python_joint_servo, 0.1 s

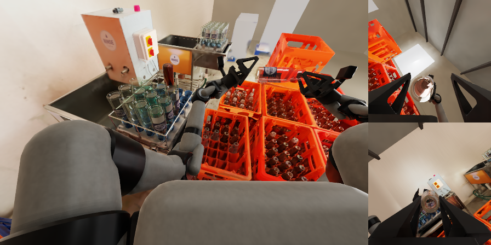R joints -5 32 44 -90 62 58 -74, 538 -396 625, 61 69 38, 73 -30 -61, 39. L joints -5 -27 -14 -87 48 42 -34, 597 -212 637, 34 -81 47, -61 20 77, 89. Torso joints 700. Base. Camera 62 63 871, 67 0 -74, 1 -100 1
right.servo_j([-0.086, 0.564, 0.769, -1.579, 1.083, 1.007, -1.294])
right.gripper.move(0.039)
left.servo_j([-0.081, -0.471, -0.240, -1.525, 0.842, 0.731, -0.590])
left.gripper.move(0.089)
torso.move(0.700)
base.move(0.000, 0.000, 0.000)

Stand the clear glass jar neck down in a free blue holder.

right.servo_j([-0.120, 0.538, 0.770, -1.544, 1.104, 0.997, -1.306])
right.gripper.move(0.000)
left.servo_j([-0.088, -0.470, -0.240, -1.515, 0.845, 0.727, -0.600])
left.gripper.move(0.090)
